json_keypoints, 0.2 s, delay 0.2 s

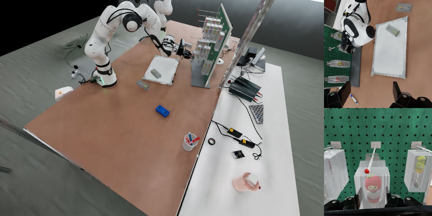R 611 23 196, 91 33 -25, 35 -94 4, 45. L 38 81 497, 62 -19 -76, -78 -27 -57, 75. Camera 851 -1152 876, -24 55 -80, 88 47 6
{"right": {"points": [501.3, -16.3, 225.9, 599.4, 53.4, 194.6, 622.1, -8.0, 197.4]}, "left": {"points": [-36.4, 103.1, 589.0, 0.8, 68.1, 470.4, 75.0, 93.4, 524.5]}}

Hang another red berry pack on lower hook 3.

{"right": {"points": [501.9, -11.0, 225.7, 597.3, 70.3, 197.3, 627.5, -16.4, 199.1]}, "left": {"points": [-36.2, 103.0, 588.9, 0.8, 68.0, 470.2, 75.4, 93.5, 524.5]}}
